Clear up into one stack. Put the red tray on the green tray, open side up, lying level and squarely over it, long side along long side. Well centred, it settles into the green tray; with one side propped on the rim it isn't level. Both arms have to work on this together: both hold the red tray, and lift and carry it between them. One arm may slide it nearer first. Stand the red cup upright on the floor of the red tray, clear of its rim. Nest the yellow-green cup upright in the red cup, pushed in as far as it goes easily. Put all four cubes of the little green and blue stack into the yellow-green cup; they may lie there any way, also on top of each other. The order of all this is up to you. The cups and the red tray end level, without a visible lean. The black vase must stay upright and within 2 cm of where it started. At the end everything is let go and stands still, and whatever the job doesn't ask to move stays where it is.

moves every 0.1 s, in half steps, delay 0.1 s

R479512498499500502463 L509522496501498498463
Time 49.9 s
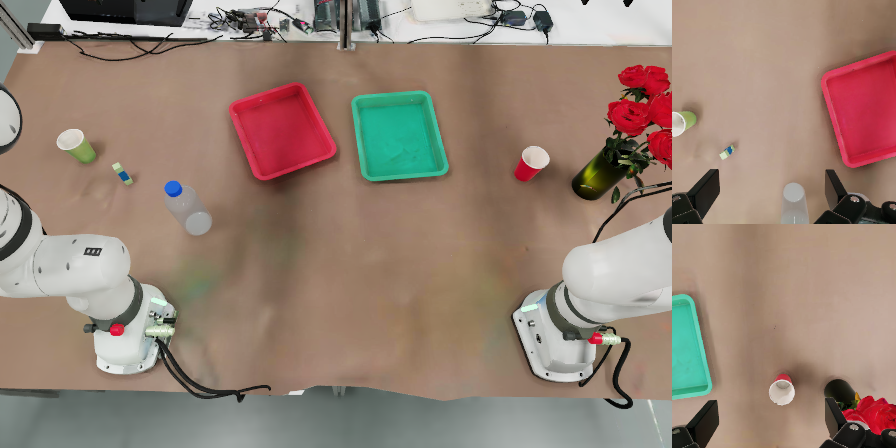C565 R647647450497600501600503496087e638594331 L388642451500600500600500509087e374592334

R456526497501498503463 L520544492500496496463
R430540495500498504465 L531570489502492492465
R413548492502500505475 L541582483503490490475
R408548490502500505484 L543584475506488489485
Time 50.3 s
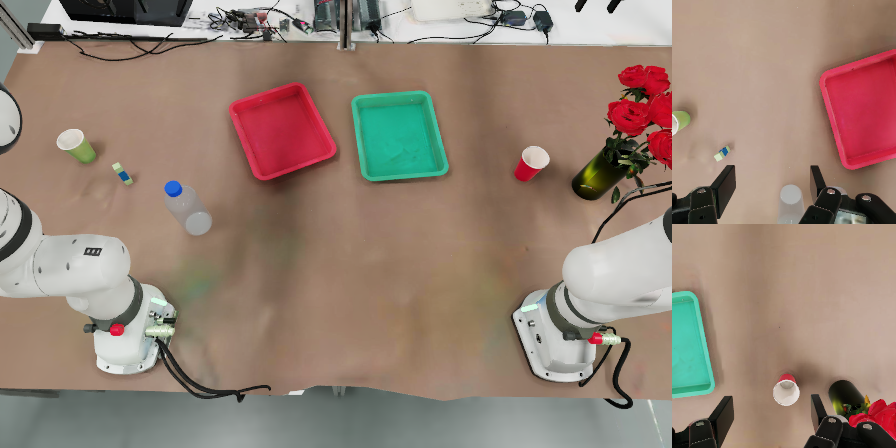C565 R641650450497600500600503498062e637594331 L389649451502600499600499510060e374592334

R410546486502500508492 L543582471506488489494
R412542483502502508500 L545582467506488489500
R415540482502502508500 L543580466506488489500
R413542481502502508500 L543580466507488490500
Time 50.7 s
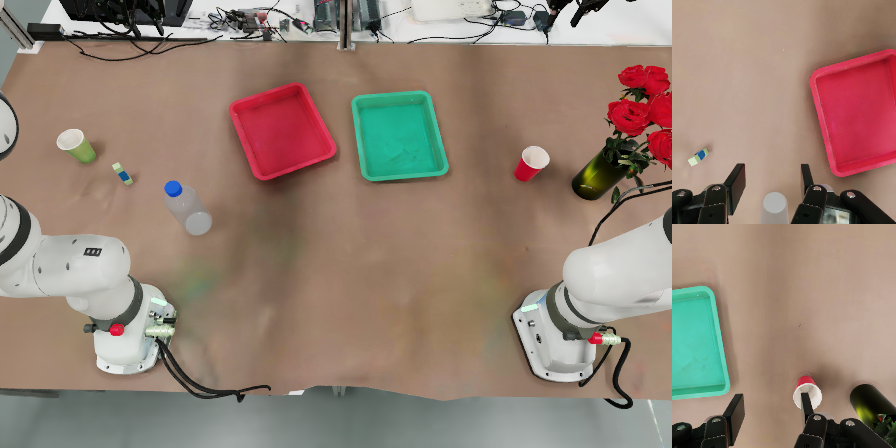C565 R628658450494600499600506499050e635594331 L395662450506600500599494514050e374592331

R411542480502502508500 L542582468507486490500
R413542481502502508500 L542580468507486490500
R413542481503502506500 L543580471506486489500
R415542482503502506500 L543580471506486489500
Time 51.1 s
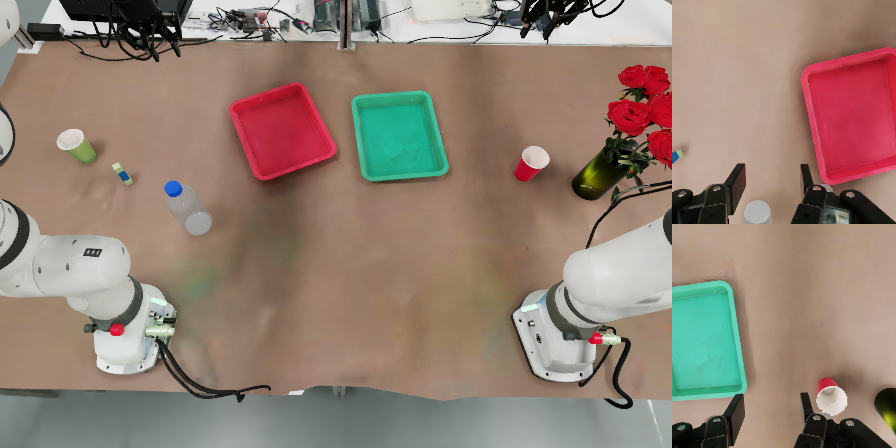C565 R615665449492600499600508500050e633594330 L401676447511599502598489518049e375591328

R415542482502502508500 L542578472506488489500
R415542482502502508500 L542578472506488489500
R414542484502502508500 L542578472506486489500
R414544486502502508500 L541576474506486489500
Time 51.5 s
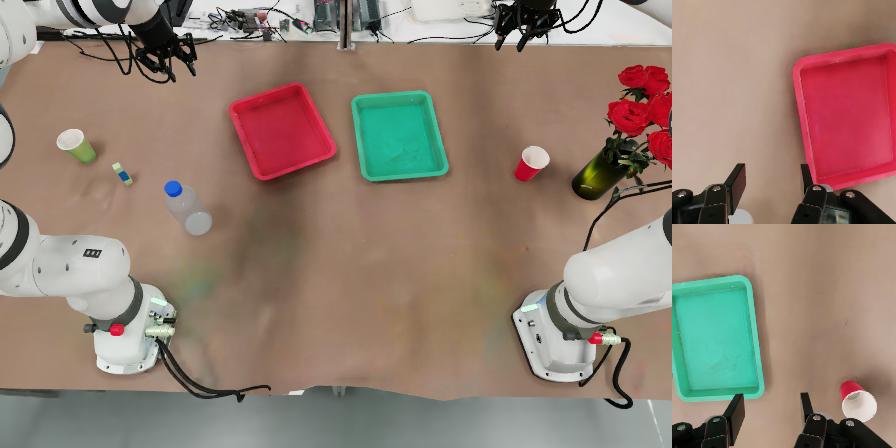C565 R603672447489599499599511501050e631594330 L406689444515599503596484523049e375591327

R414546488501502507500 L543578475506486489500
R413548490501502507500 L544580478506486489500
R413548492501502507500 L544580481505488491500
R412548494501502507500 L543584482505488491500
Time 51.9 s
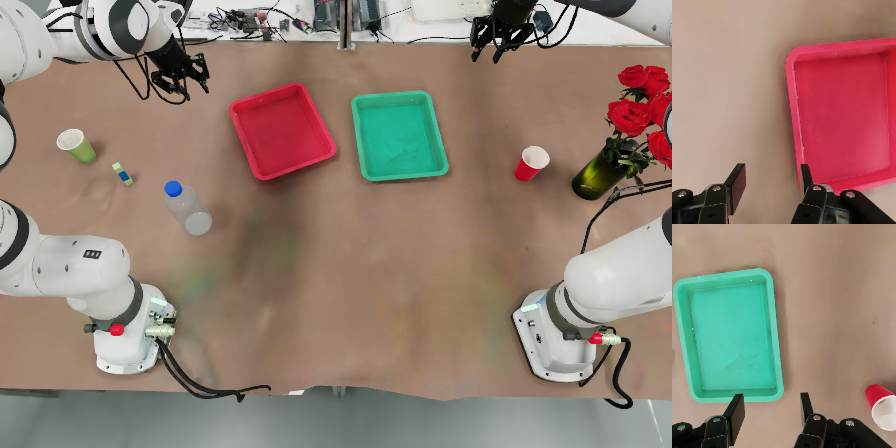C565 R590679445487599499599513503050e629594331 L411701441520598506594479527049e376591328

R412548494500502509500 L544586485506486489500
R412548496500502509500 L543586487504486488500
R412548496500502509500 L542586489504486488500
R412548496501502507500 L543586491503488490500
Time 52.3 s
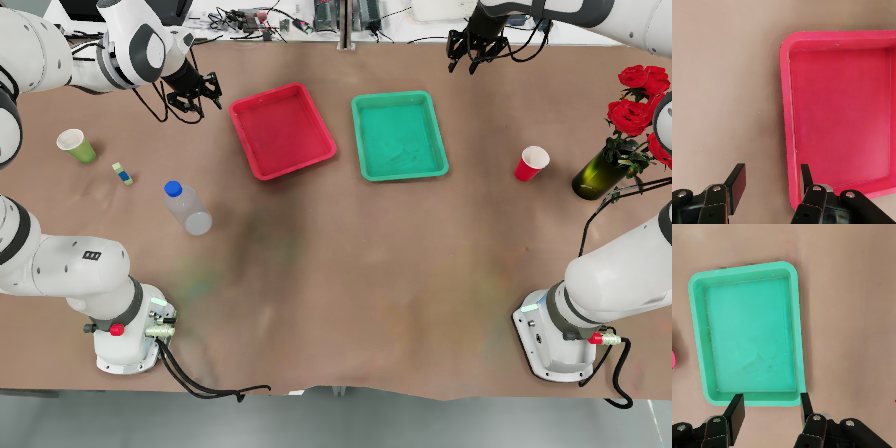C565 R577686444484599499599516504050e627595333 L417714438524597509591475532049e377592331

R412548496501502507500 L542586493505490491500
R410548495501502507500 L542586497504494493500
R410548495500502509500 L538586500505496496500
R412548496500502509500 L536582505
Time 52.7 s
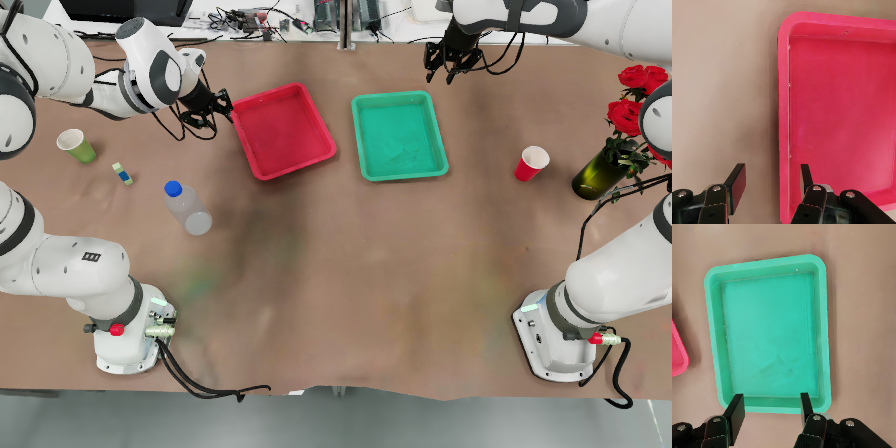C565 R565694443482598499598518505050e624597337 L422727437527596510588471537049e378594338

R412548496500502509500 L529568509
R411546498500502509500 L526554511
R410546500500502509500 L523542512
R409544501500502509500 L519522515
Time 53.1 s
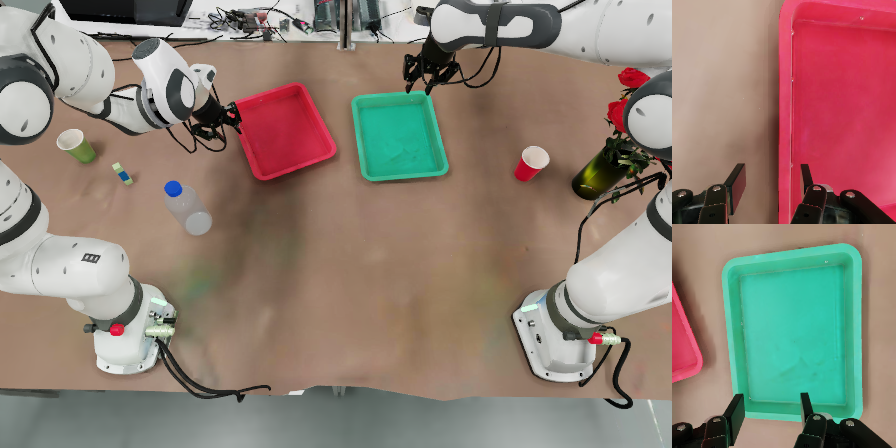C565 R552701441479598499598521506050e621600341 L425738436527596511588471538049e380597346

R406544502500502509500 L518510514
R405542504498502508500 L515500515
R404544506498502508500 L513496514
R403544507498502508500 L512496511
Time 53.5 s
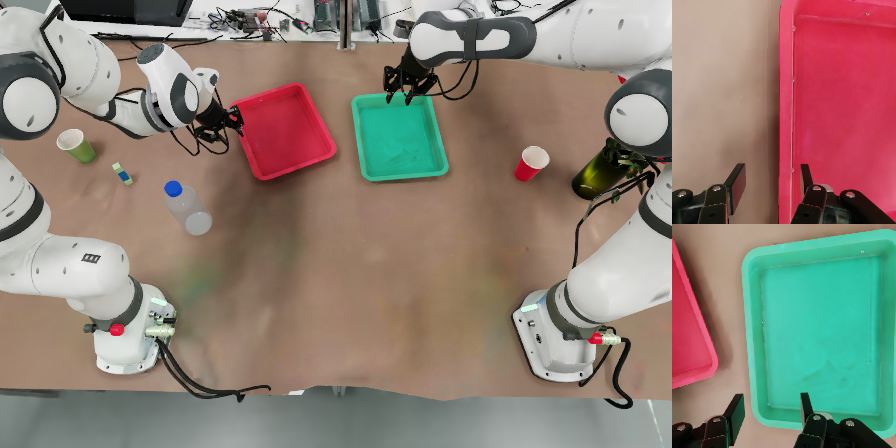C565 R540709440477597498597523507050e617603346 L426740437527596511588471538049e380598349

R405544508501502507500 L512496511
R405546508501502507500 L512496511
R406546507501502507500 L512496511
R408546508499500506500 L513496509
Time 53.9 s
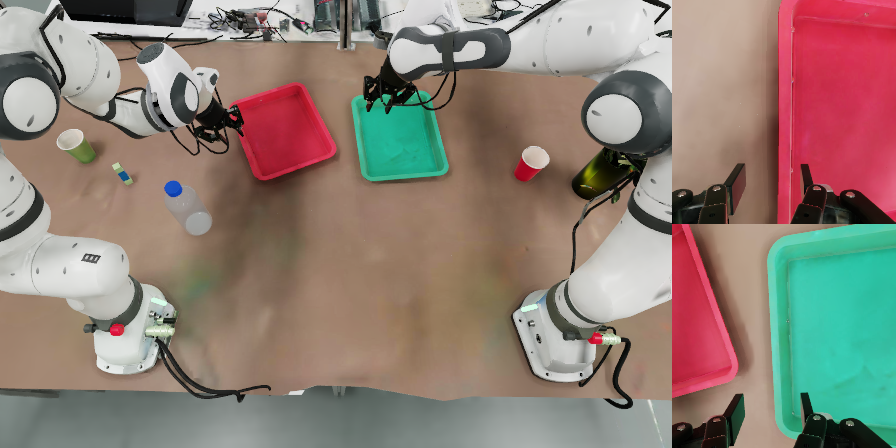C565 R529715439474597498596526508050e612608350 L426740437527596511588471538049e380598349

R409550508499500506500 L511496508
R412554512502500505500 L511498508
R414558513502500505500 L510498507
R425562512 L508500506
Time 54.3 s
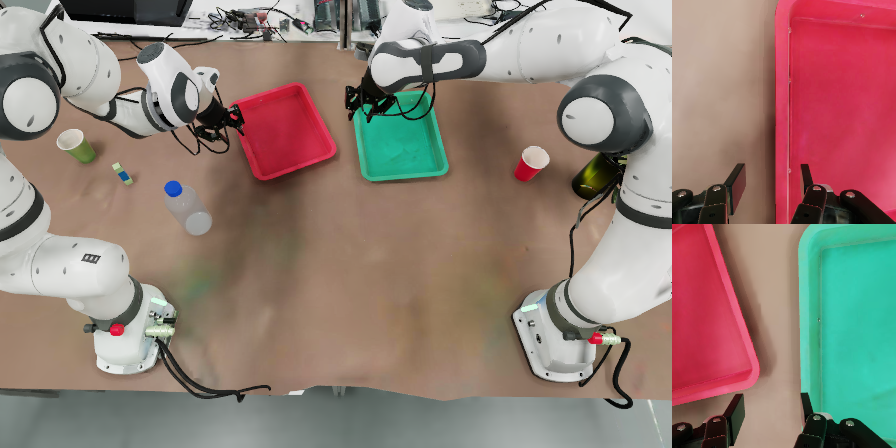C565 R515723437471596496595530509050e606615355 L426740437527596511588471538049e380598349

R439558513 L508500506
R451552515 L508500506
R462542516 L508500506
R469534515 L508500506
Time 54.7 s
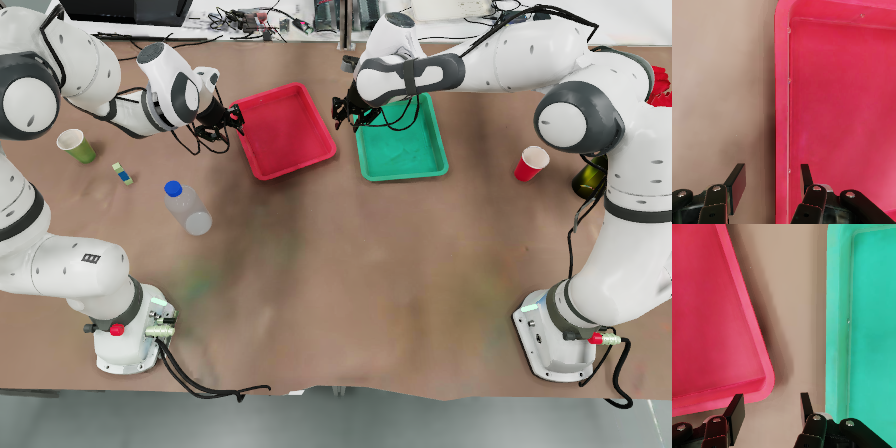C565 R506732437469595495595531509050e602621359 L426740437527596511588471537049e380598349

R478522516 L506500506
R483518516 L505500503
R487516516
R488518514
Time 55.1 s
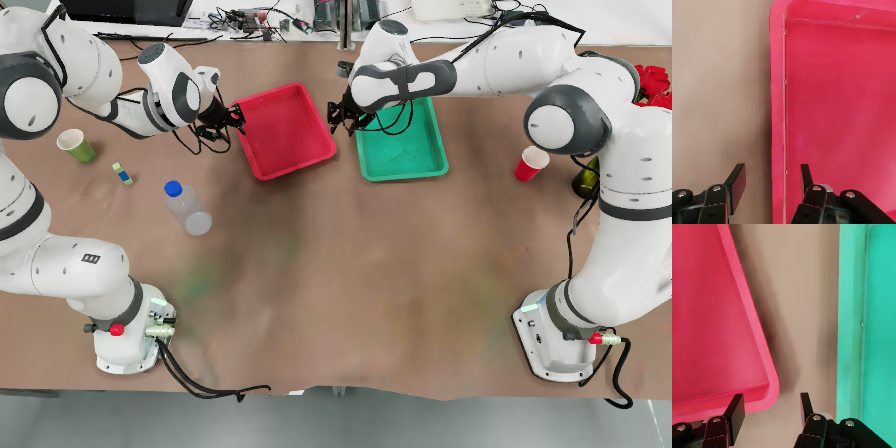C565 R504736437469595495594532509050e600625361 L427740438528595512588470537049e380599349

R488520514
R489520512
R491518513
R492512514
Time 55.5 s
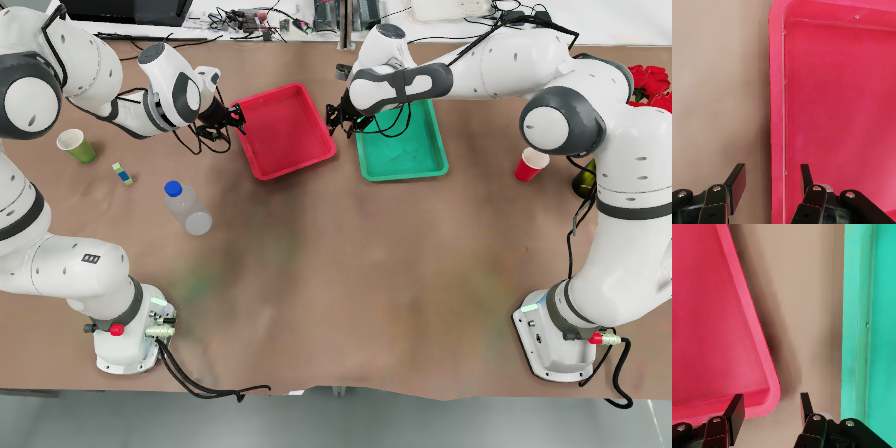C565 R503738437469595495594532509050e599626362 L427740438528595512588470537049e380599349

R495508513
R497504514
R497502514
R498500512
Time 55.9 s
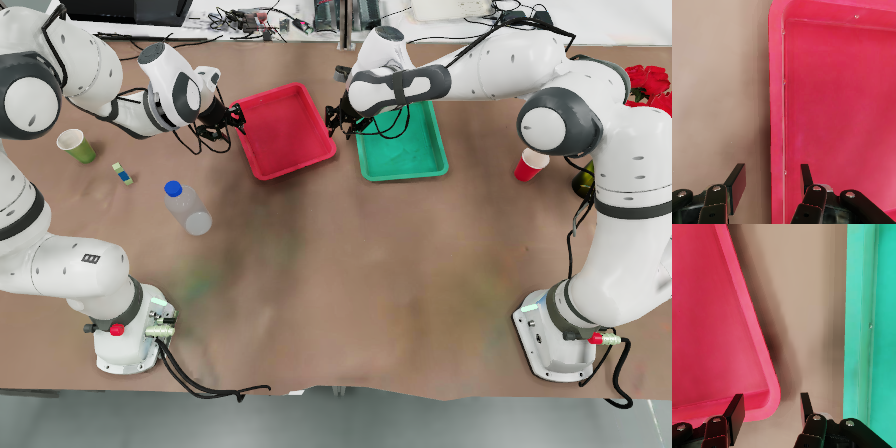C565 R502740437468595495594532509050e598627362 L427740438528595512588470537049e380599349

R498500512
R498502512
R498502512
R498502512
R498502512
R498502512
R497502510
R499502506
R500500504
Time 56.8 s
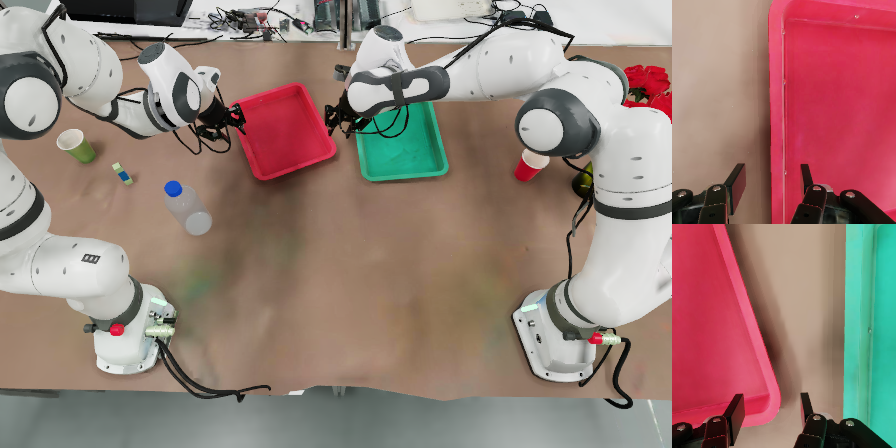C565 R502740438469595497595531509050e598628362 L427740438528595512588470537049e380599349

hold
hold
hold
hold
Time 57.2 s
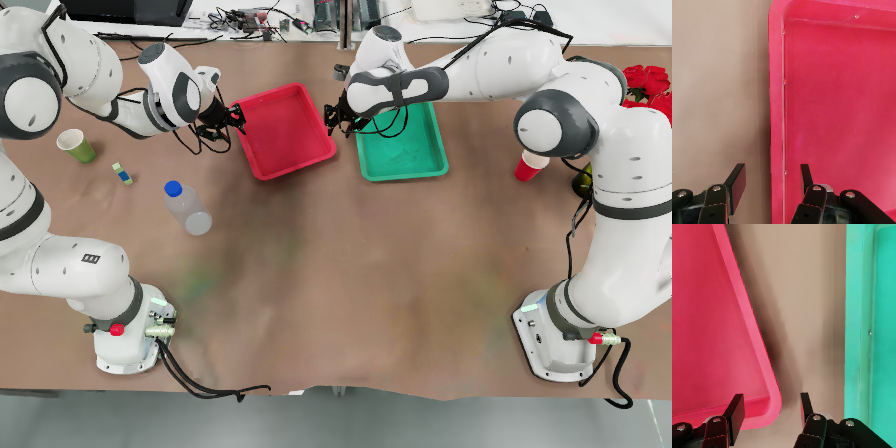C565 R502740439470595497595531509050e597628362 L427740438528595512588470537049e381599350

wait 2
L505514503
L511528506
L514542508500500500494
L518548509498500499494
L513540509
L512536511
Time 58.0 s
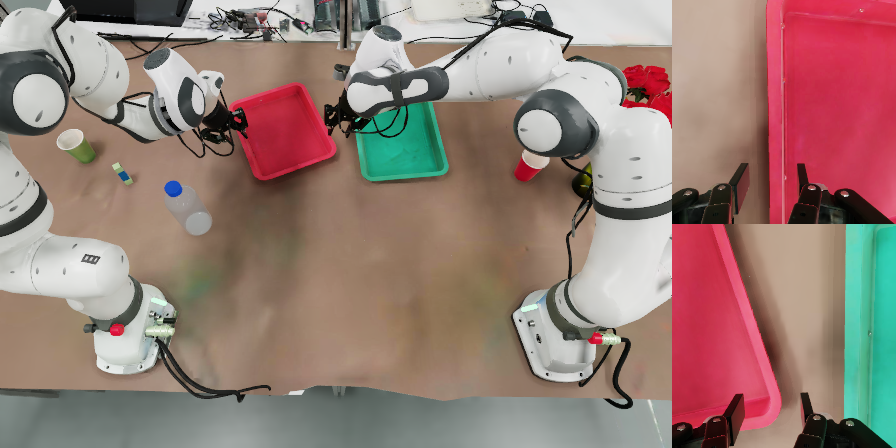C565 R502740439470595497595531509050e597628362 L429744438528595512588470537043e381601353

L510530510
L509526509
L508522506
L508520506
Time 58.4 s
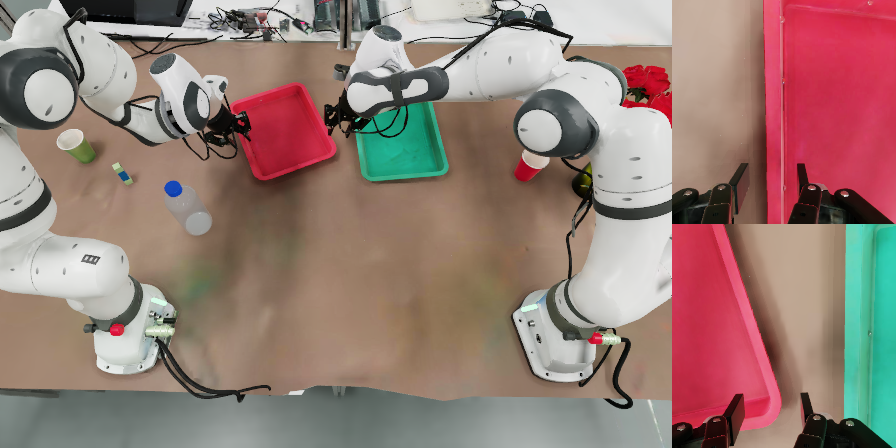C565 R502740439470595497595531509050e597628362 L430749439528595512588470537043e382603357

L508520506
L509520505
L509518505
L507514504
